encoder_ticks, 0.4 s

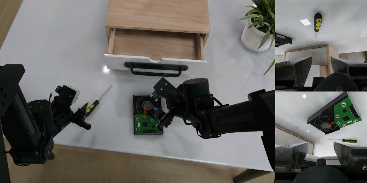R joints 20 122 51 22 -16 -30, 396 -49 116, 45 50 -74, -80 60 -8, 58. L joints 4 134 27 74 22 17, 376 215 104, 78 -32 -54, 41 91 4, 40. Camera 81 12 817, 44 3 -90, 9 -100 1
2278,3431,2623,2297,1870,1704,58,2091,3571,2352,2895,2296,2238,40

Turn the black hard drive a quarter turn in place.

2280,3528,2756,2167,1837,1630,58,2095,3633,2408,2837,2324,2278,40
